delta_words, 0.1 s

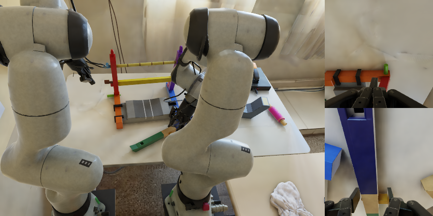R 116 902 680, -41 87 -28, 55 -1 -83, 50. L -291 774 852, 37 93 7, -18 0 98, 0. Camera 922, 5 74 67, 100 -7 0

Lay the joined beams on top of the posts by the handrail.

R right 1 down 1 away 5 tipaway 0 close 1 L right 0 open 1
